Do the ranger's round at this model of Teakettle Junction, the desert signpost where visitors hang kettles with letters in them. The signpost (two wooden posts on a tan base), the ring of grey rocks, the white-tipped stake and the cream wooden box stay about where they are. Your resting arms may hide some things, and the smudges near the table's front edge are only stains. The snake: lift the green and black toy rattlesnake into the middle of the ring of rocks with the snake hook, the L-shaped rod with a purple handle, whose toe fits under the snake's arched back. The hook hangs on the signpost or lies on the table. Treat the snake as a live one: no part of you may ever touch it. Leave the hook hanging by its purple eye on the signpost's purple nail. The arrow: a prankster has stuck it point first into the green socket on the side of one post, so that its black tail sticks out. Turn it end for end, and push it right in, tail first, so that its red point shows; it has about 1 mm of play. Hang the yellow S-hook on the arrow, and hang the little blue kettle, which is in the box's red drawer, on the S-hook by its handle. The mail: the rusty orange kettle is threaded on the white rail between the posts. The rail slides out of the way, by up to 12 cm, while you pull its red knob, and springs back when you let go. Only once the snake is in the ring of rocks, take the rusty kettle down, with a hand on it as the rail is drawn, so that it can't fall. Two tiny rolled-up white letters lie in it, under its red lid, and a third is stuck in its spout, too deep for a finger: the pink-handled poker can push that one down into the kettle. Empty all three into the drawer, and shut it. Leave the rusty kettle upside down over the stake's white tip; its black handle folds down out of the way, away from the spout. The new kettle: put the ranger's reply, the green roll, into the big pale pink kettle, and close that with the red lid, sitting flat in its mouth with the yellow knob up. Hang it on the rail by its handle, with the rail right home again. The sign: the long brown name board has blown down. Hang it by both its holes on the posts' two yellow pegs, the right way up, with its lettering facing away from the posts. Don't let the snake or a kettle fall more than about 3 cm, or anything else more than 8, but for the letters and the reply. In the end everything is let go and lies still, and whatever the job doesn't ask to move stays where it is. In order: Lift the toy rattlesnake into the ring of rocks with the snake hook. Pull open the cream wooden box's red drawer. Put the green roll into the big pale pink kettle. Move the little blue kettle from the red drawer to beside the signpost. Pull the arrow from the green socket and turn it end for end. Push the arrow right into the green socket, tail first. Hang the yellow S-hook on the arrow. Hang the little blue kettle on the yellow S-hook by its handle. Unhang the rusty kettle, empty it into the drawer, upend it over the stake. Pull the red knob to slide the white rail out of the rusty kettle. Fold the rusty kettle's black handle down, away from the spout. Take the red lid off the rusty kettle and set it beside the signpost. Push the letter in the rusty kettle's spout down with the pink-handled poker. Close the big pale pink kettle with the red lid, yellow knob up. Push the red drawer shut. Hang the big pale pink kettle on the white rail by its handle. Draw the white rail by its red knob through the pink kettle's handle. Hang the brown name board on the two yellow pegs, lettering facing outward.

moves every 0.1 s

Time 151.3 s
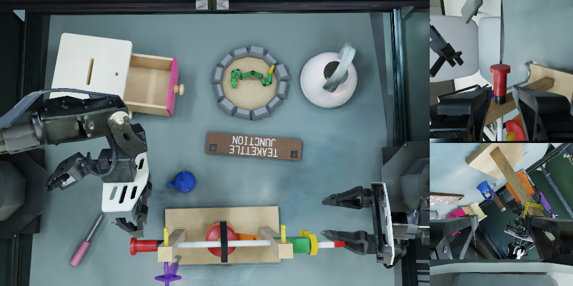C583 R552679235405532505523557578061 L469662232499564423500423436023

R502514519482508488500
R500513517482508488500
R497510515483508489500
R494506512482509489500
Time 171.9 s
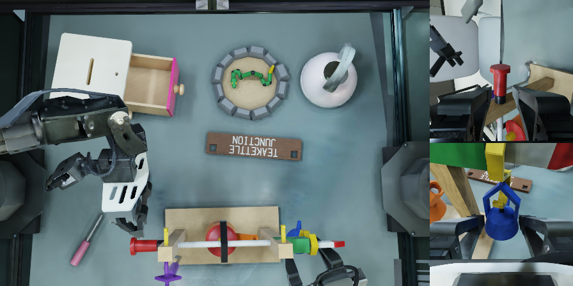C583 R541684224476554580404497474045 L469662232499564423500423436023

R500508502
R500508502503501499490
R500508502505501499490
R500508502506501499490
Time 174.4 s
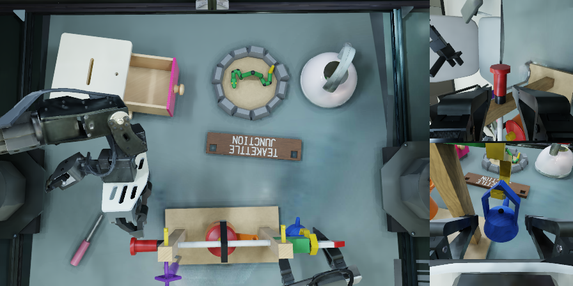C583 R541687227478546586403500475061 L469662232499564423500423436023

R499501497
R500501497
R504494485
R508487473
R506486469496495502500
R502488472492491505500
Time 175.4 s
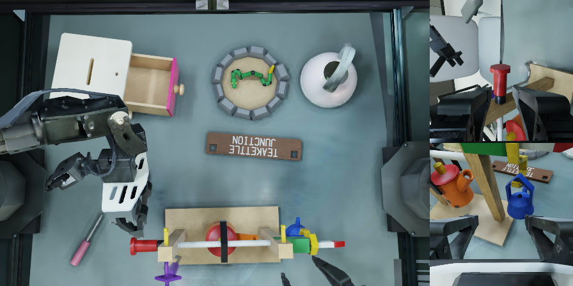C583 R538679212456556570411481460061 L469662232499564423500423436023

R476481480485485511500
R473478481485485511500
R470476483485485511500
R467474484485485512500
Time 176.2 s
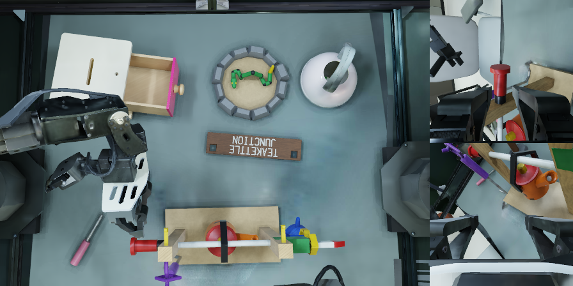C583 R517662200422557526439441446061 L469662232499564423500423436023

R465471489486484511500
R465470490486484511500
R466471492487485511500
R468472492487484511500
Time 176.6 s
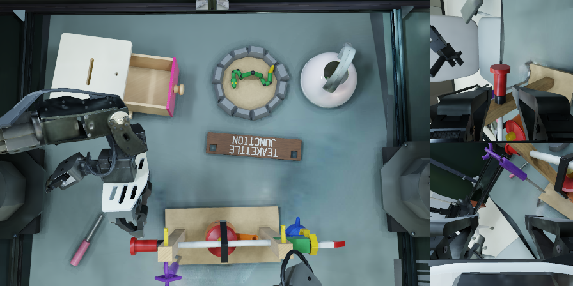C583 R505652197412548502458425449061 L469662232499564423500423436023

R469474494486484509500
R470474497486483508500
R473476501486483507500
R475474503486483506500
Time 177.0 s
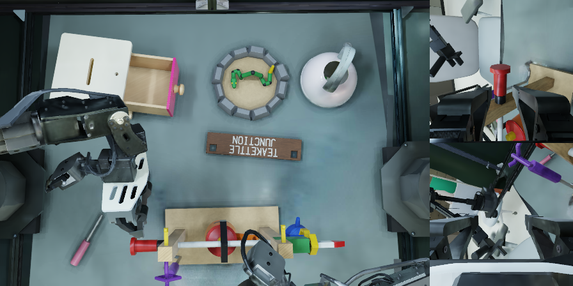C583 R495646197411539478473414456061 L469662232499564423500423436023

R479474507486482503500
R482475511486482501500
R489483518489482498500
R494489522491482496500
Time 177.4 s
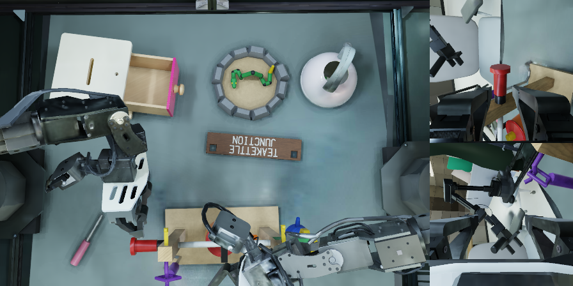C583 R491640202418534454481408466061 L469662232499564423500423436023

R500494529491483493500
R504495533489483491500
R508499536490484490500
R511501537490486490500
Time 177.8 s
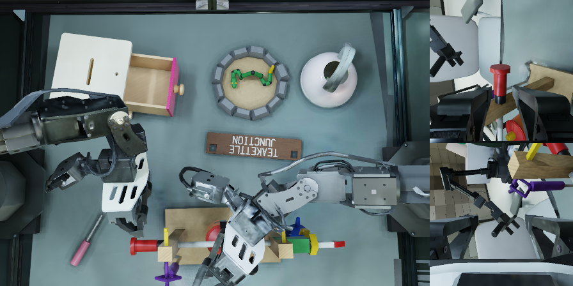C583 R494641214433537436474407473061 L469662232499564423500423436023

R508500527492490493500
R509503526492490493500
R512506527491489492500
R511505524491491493500
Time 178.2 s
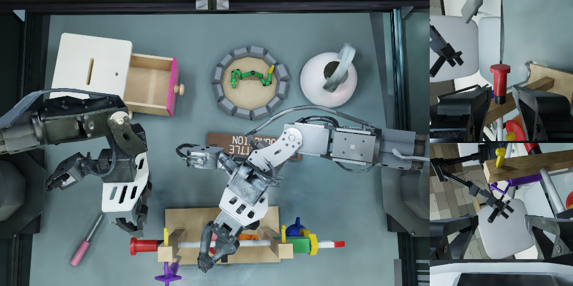C583 R499645224446538425466408478061 L469662232499564423500423436023

R511509526490492492500
R514514523489490491500
R512513518491491492500
R512515517490492492500
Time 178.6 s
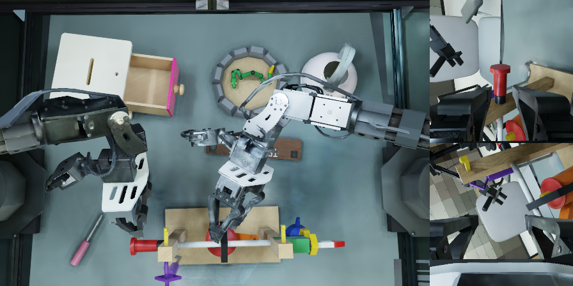C583 R504652231459535416457411484061 L469662232499564423500423436023

R514520516489492492500
R512518513490493493500
R513521513489493493500
R515525510488492492500
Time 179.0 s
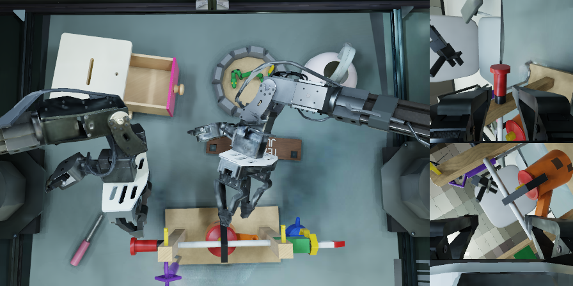C583 R510661235470530409447416490061 L469662232499564423500423436023

R513521508489493493500
R512521507489493492500
R511521504488493492500
R510520503489493493500
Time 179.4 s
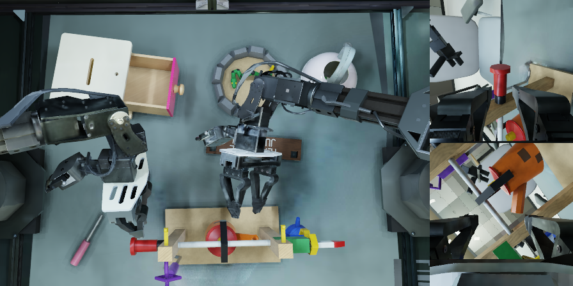C583 R515670236482521404437422495061 L469662232499564423500423436023

R504510503493496498500
R502507502493496498500
R501506501492496497500
R501507501492496496500
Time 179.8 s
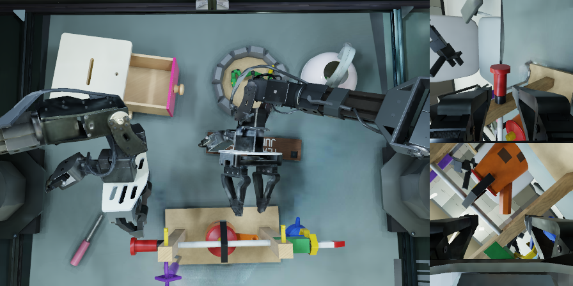C583 R517675236489514402432426497061 L469662232499564423500423436023

R501505500493497497500
R499501500495498499500
R498499497495498500500
R497498495496499500500
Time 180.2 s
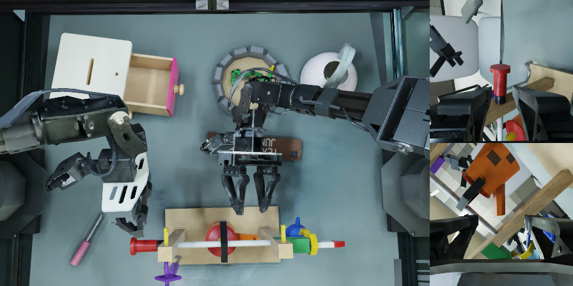C583 R518678236492511401429429498061 L469662232499564423500423436023

R498498492496498500500
R498498491495498500500
R498497493496499500500
R497495496497499501500
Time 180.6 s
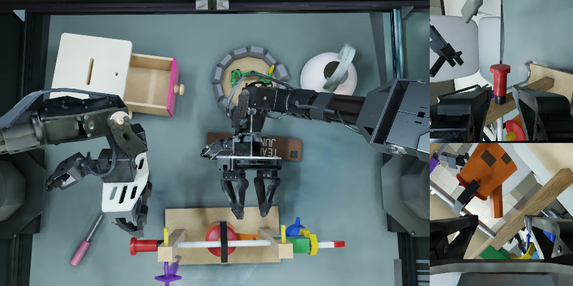C583 R519679234494508401428431499061 L469662232499564423500423436023

R497494498497500502500
R496494499497500502500
R496494499498500502500
R496494499498501502500
R497494498
R497494498498500502500
R497494498498500502500
R497494498498500502500
R497494498498500502500
R497494498498500502500
R497494498498500502500
R497494499498500502500
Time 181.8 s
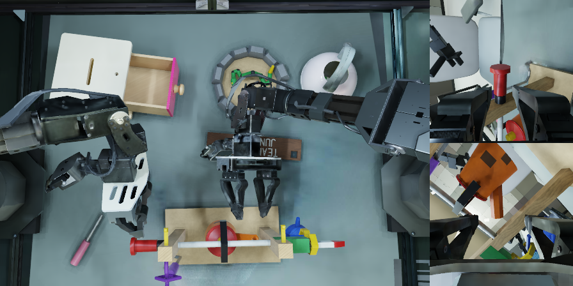C583 R518679234494508400428431499061 L469662232499564423500423436023

R497494499498500502473 L500500500500500500519
R498495499498500502473 L500500500500500500519
R498495499498500502483 L500500500500500500511
R497496500
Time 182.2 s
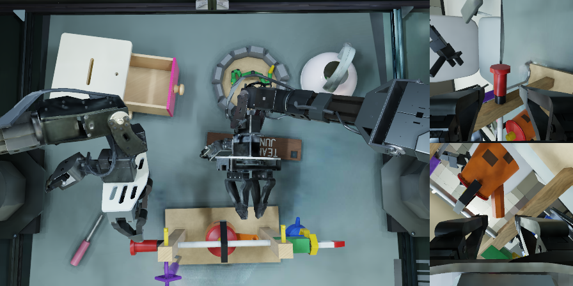C583 R518678234494507400428431499035 L469662232499564423500423436042

R498496499
R498496499
R498496499
R496494491498500503500 L501504494
R494493483497500504500 L501508489
R495493485498500504500 L499509489
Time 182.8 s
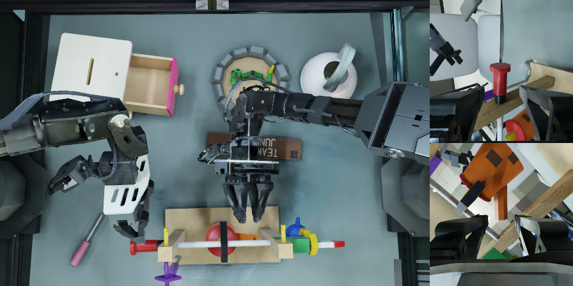C583 R517678232494506400429430500035 L470663231500564423500423436042

R497495484498500503500 L498509487
R498495486 L499510488
R499495487 L499511488500500501500
R500495489 L498509491
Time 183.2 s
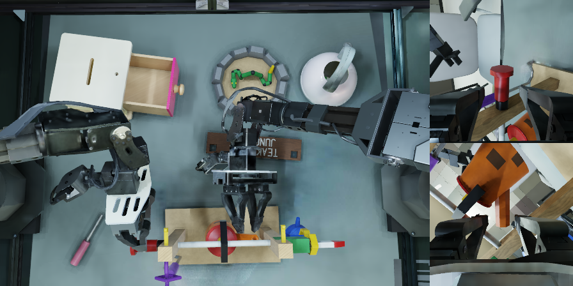C583 R516678228494505400429429500035 L470665227501564423500423436042

R501495491 L498508492
R500494491 L498507492
R500494490 L498508492
R500494489 L498509491
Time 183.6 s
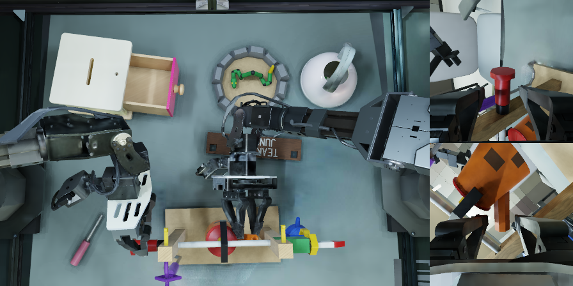C583 R516678225494505400429430501035 L470667225501564423500423436042

R501494489 L497510491
R500493492 L498508493
R500493496 L498506496
R500493498 L498505497
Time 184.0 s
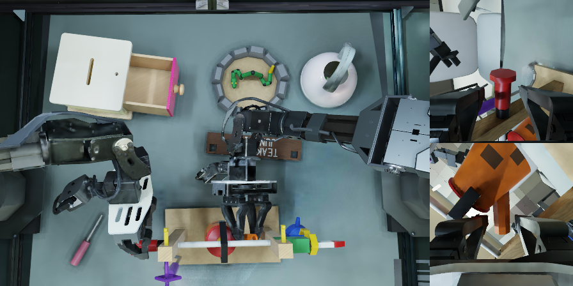C583 R516678223494505400429430500035 L470668223501564423500423436042

R500493498 L497504498
R501494498 L497504498
R501493498 L497504498
R500493498 L497504498
R500493498 L497504498
R500493498 L498503498
R500493498 L499503498
R500493498 L499502498
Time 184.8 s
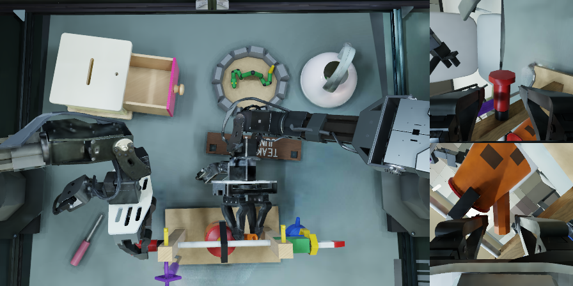C583 R516678223494505400429430501035 L470668223500564423501423436042

R500494498 L499502498
R501495499 L499502499
R501496499 L499502499
R501498499 L499502498
R501497499 L499502499
R500497499 L499502499
R500497500 L499502499
R501497499 L498503499
R501497499 L499502499
R500497500 L499502499
R501498500 L499502499
R501498500 L499502499
R501497499 L499502499
R501497499 L499501499
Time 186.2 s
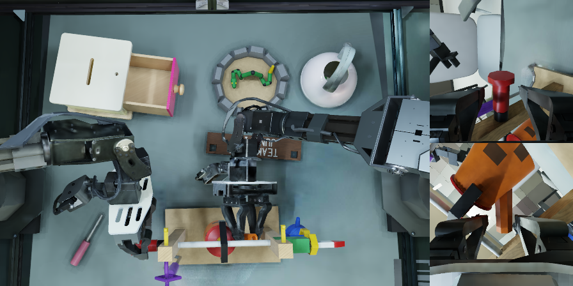C583 R516677222493505400430429501035 L470669223500564423501423436042

R500497499
R500498499
hold
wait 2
R500500500500500500466 L500500499500500500460
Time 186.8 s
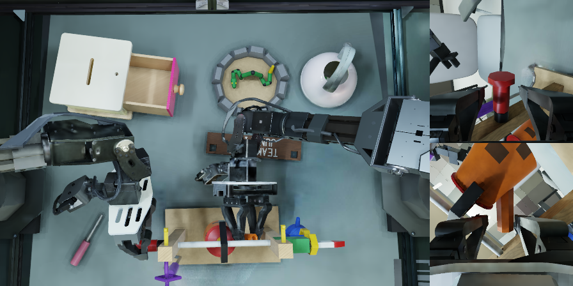C583 R516677222494504400430428501028 L470669223500564423501423436035

R500499501500500500466 L499500499500500500460
R500499501500500500479 L500500500501500500472
R500499501500500500479 L499500500500500500482
R500499501500500500479 L500500501500500500482
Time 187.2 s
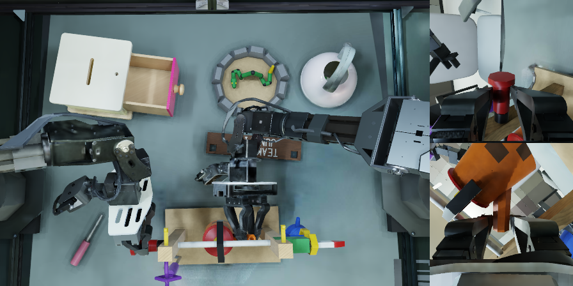C583 R516677222494504400430428501021 L470669223500564423501423436019

L500500501500500500482
hold
hold
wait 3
R500498500 L489500500
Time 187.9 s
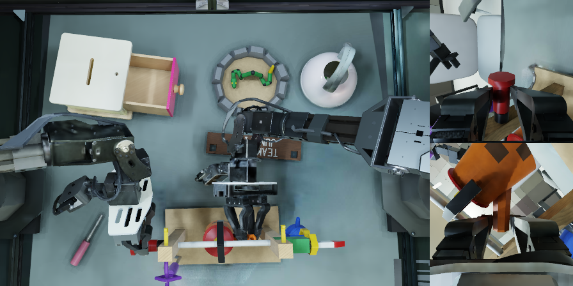C583 R516677222494504400430428501021 L470669223500564423501423436019

R500496500 L477500500
R500497500 L468499500
L465499500
L463500500
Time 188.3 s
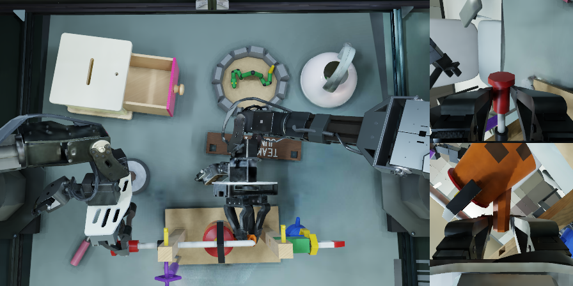C583 R516676222494504400430428501021 L460669223500564423500423436019

L464500500
L475499500
L477499500
L477500500
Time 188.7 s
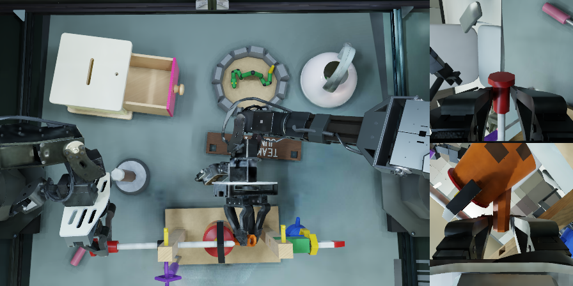C583 R516676222494504400430428501021 L451669223500564423500423436019

L477499500
L483499500
L485499501
L486499500
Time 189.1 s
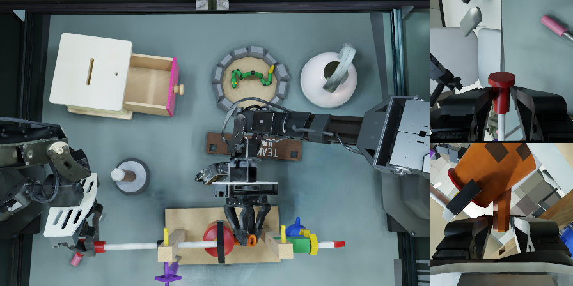C583 R516676222494504400430428501021 L447669223500564423500423436019

L487499500
L488499500
L488499500
L489499500
